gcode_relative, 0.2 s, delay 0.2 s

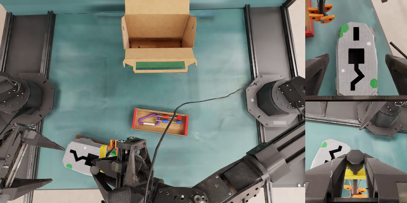R -203 113 300, 17 87 -47, 97 -5 25, 18. L -202 238 243, -21 -71 -67, -96 28 0, 69. Camera -137 12 681, 19 -2 -98, 0 -100 2

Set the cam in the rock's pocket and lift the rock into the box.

T1 G91 G1 X1.3 Y23.0 Z-15.4 A0.9 B2.5 C-1.6 S0.0
T2 G91 G1 X0.0 Y0.0 Z0.0 A0.0 B0.0 C0.0 S69.5
